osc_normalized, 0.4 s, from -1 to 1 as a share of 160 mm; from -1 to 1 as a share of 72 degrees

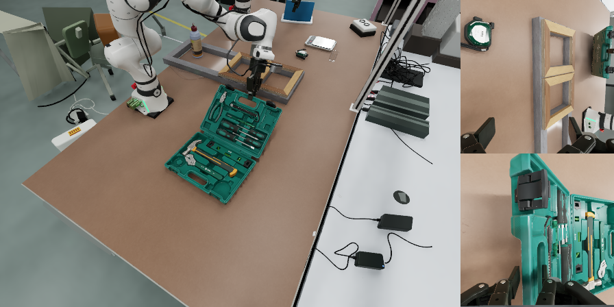R 527 -362 183, 11 -53 -84, -3 -85 53, 33. L 387 474 262, 3 -80 -60, 2 -60 80, 90. Camera 876 -1126 869, -31 51 -80, 86 51 -1

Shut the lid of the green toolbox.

[-0.025, -0.532, 0.471, 0.217, -0.036, 0.010, 0.31, 0.000, 0.000, 0.000, 0.000, 0.000, 0.000, -1.00]
